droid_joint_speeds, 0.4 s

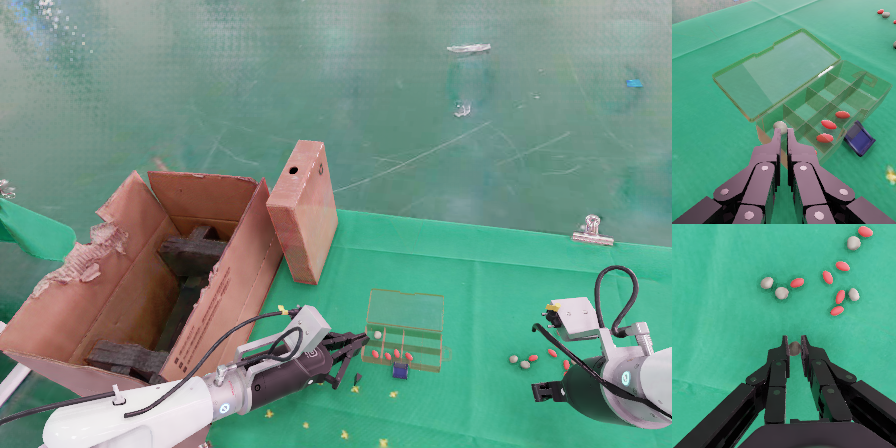R joints 83 -64 -76 75 -127 -66 123, 500 -163 47, 31 8 -95, 26 -96 0, 12. L joints -46 64 20 -35 64 45 21, 532 140 40, 64 -57 -52, -67 -75 0, 4. Camera 227 28 725, 62 24 -75, 22 -97 -12

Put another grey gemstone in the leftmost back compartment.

[-0.11, -0.05, -0.01, 0.19, -0.21, 0.22, 0.02, 1.00, 0.00, 0.00, 0.00, 0.00, 0.00, 0.00, 0.00, 0.97]
